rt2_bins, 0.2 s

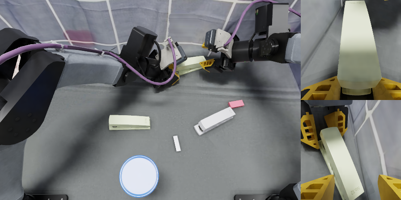R 421 -163 73, 34 75 -57, 93 -16 34, 46. L 400 -74 12, 27 -74 -61, -94 -35 0, 32. Camera 53 2 554, 41 0 -91, 0 -100 0

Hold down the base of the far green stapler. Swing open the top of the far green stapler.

0 125 135 123 124 109 148 128 128 128 128 128 128 128 183
